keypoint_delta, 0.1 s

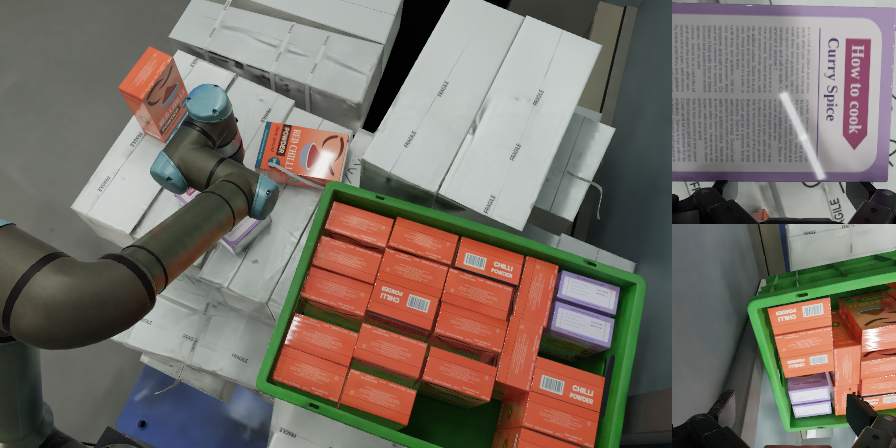R 365 841 -50, 23 88 41, -87 -1 50, 88. L -225 1242 582, 0 100 0, -73 0 68, 88. Camera 1271, 0 93 36, 100 0 0

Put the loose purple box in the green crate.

L473500485493501484506501515
